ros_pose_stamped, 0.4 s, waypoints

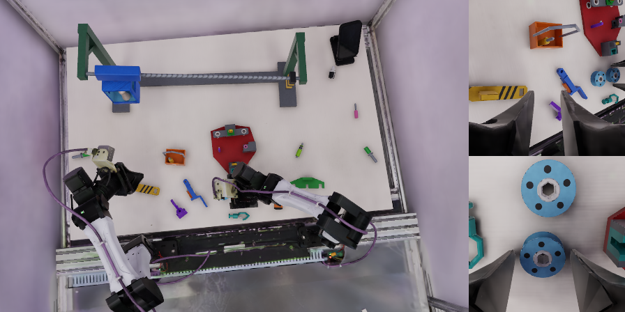R 168 -29 21, 0 49 -87, 100 0 0, 62. L 240 293 184, 62 -48 -61, -18 -86 48, 27. Camera 40 21 1391, 19 -3 -98, -10 -99 1
right_pose: {position: {x: 0.1679, y: -0.0292, z: 0.0206}, orientation: {x: -0.685, y: -0.682, z: -0.180, w: 0.182}}
right_gripper: {position: 0.0617}
left_pose: {position: {x: 0.2399, y: 0.2926, z: 0.1838}, orientation: {x: 0.898, y: 0.001, z: 0.347, w: 0.269}}
left_gripper: {position: 0.0270}

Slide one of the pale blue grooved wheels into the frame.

right_pose: {position: {x: 0.1692, y: -0.0278, z: 0.0218}, orientation: {x: -0.683, y: -0.684, z: -0.183, w: 0.181}}
right_gripper: {position: 0.0212}
left_pose: {position: {x: 0.2398, y: 0.2925, z: 0.1837}, orientation: {x: 0.898, y: 0.001, z: 0.347, w: 0.270}}
left_gripper: {position: 0.0275}
